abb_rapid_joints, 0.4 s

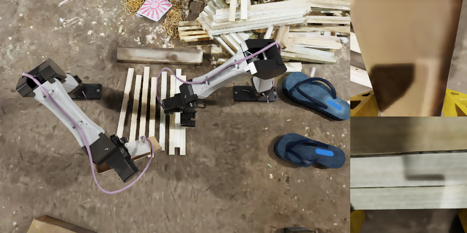R joints 106 111 66 -49 -1 17, -90 -96 13, -1 -5 -100, 100 -2 -1, 94. L joints -139 112 88 -64 0 -71, -285 151 93, -3 -3 -100, -92 -38 4, 57. Camera -307 -29 873, 22 -1 -97, 1 -100 1
T_ROB_R: MoveAbsJ [105.8,110.6,66.4,-48.6,-1.3,16.7], vmax, fine, tool0;
T_ROB_R: g_MoveTo 94.4;
T_ROB_L: MoveAbsJ [-139.0,112.3,88.5,-63.5,-0.2,-71.2], vmax, fine, tool0;
T_ROB_L: g_MoveTo 57.1;

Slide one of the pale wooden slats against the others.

T_ROB_R: MoveAbsJ [103.3,118.1,79.4,-49.9,-0.2,14.2], vmax, fine, tool0;
T_ROB_L: MoveAbsJ [-141.4,127.5,108.7,-70.7,-0.9,-50.7], vmax, fine, tool0;
T_ROB_L: g_MoveTo 17.2;
